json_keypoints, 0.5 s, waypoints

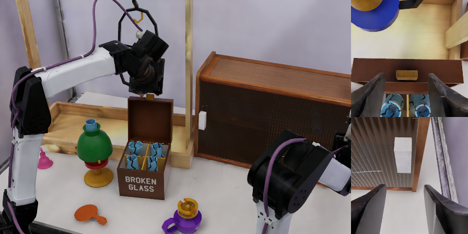R 413 -477 184, 97 -5 -25, -4 -100 1, 42. L 435 101 277, 79 15 -59, 19 -98 0, 45. Camera -545 -301 884, 79 26 -55, 31 -95 0
{"right": {"points": [296.8, -471.5, 213.2, 414.3, -445.9, 183.3, 411.5, -508.2, 184.0]}, "left": {"points": [339.9, 82.2, 347.6, 441.3, 68.7, 276.8, 428.8, 132.6, 276.8]}}

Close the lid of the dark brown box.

{"right": {"points": [296.8, -470.8, 212.9, 414.7, -446.2, 183.6, 411.5, -508.1, 184.3]}, "left": {"points": [346.1, 82.5, 331.1, 447.5, 66.7, 261.0, 436.4, 130.8, 260.6]}}
